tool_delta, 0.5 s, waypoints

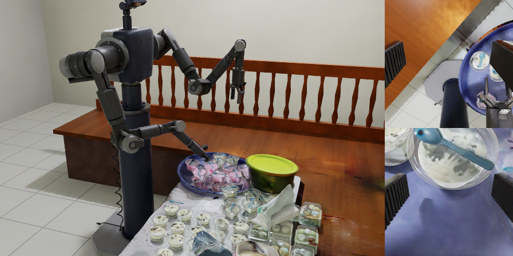R 113 900 1891, 66 72 20, 28 1 -96, 74. L 253 608 2127, -5 100 3, 35 4 -94, 75. Camera 945, 0 34 94, 100 0 0

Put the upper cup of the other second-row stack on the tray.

R549534432498500501501 L499501502500500500500
